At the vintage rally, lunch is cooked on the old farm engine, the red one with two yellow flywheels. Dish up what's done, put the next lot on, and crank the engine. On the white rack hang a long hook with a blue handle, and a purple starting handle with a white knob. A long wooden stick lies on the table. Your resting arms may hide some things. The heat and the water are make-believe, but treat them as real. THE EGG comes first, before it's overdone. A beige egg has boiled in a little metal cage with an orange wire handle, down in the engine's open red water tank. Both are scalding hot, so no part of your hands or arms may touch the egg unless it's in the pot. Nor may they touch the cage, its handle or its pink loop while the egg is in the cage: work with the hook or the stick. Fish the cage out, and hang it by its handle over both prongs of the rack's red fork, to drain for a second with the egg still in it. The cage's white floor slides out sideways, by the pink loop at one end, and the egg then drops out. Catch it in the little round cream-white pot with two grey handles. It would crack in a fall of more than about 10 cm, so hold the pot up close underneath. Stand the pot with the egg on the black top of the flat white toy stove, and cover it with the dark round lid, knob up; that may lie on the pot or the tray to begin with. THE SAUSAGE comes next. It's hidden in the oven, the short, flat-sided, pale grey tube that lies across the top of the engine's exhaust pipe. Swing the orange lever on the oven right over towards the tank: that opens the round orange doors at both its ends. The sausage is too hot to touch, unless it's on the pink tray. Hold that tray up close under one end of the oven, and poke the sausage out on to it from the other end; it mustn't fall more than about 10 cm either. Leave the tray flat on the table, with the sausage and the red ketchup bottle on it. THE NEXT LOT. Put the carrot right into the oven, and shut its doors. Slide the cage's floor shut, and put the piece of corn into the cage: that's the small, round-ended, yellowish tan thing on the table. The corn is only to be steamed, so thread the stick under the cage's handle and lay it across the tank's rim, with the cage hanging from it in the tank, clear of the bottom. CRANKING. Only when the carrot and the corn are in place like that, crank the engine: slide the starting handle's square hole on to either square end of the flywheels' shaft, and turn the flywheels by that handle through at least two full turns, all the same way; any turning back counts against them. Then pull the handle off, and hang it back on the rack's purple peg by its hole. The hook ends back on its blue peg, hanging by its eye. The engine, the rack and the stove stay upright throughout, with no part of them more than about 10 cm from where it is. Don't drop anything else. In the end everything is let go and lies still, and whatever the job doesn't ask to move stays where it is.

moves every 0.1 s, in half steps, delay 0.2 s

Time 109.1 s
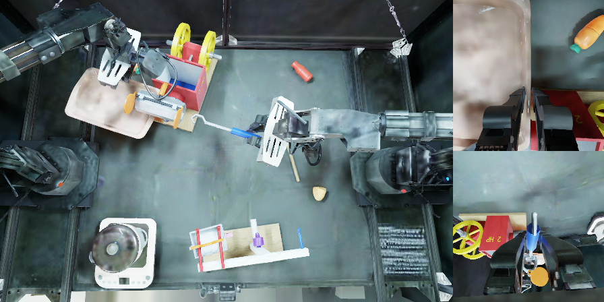C577 R516673299457589513472500404014 L439680339497600493531508595006

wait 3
R496502501
R494502502499500496490
R492502506
R492510506496500493490
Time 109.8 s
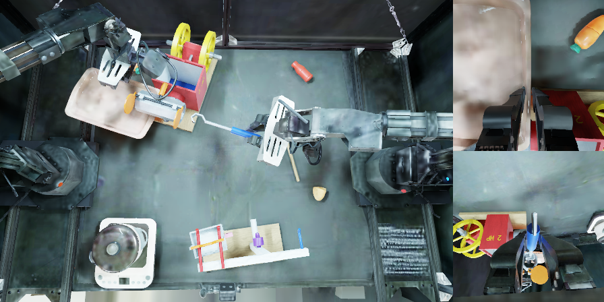C577 R516672299456589513472500404014 L439681339497600493531508595006

R494510505498500494490
R498508504
R491508505
R482506507
